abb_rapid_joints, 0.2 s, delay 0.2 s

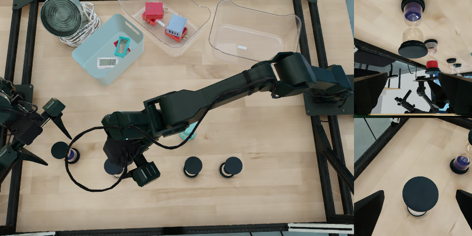R joints 17 137 119 -28 -11 -11, -195 136 125, -36 61 -71, 87 50 0, 79. L joints -41 35 22 -27 0 0, -160 284 139, -51 -58 -64, 75 -67 0, 79. Camera -308 -4 909, 27 -2 -96, -4 -100 1
T_ROB_R: MoveAbsJ [17.1,137.1,118.6,-27.7,-10.6,-10.6], vmax, fine, tool0;
T_ROB_R: g_MoveTo 79.0;
T_ROB_L: MoveAbsJ [-40.5,34.5,22.0,-27.1,-0.2,-0.2], vmax, fine, tool0;
T_ROB_L: g_MoveTo 79.3;

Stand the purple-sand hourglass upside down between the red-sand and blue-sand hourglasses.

T_ROB_R: MoveAbsJ [17.0,136.3,118.2,-28.1,-10.6,-10.8], vmax, fine, tool0;
T_ROB_R: g_MoveTo 79.5;
T_ROB_L: g_MoveTo 79.7;
